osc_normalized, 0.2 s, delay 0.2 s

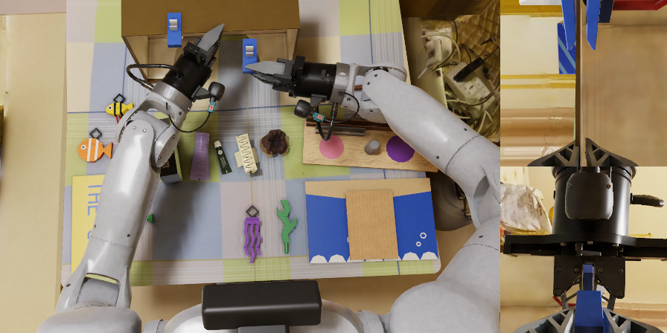R 470 -9 238, 24 97 0, 0 0 100, 12. L 559 51 238, 84 -55 1, 0 -1 -100, 3. Camera 91 11 1116, 22 -1 -98, -5 -100 0

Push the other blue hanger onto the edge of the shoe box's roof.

[0.021, 0.002, 0.003, 0.002, 0.012, 0.000, 1.00, 0.000, 0.000, 0.000, 0.000, 0.000, 0.000, 1.00]
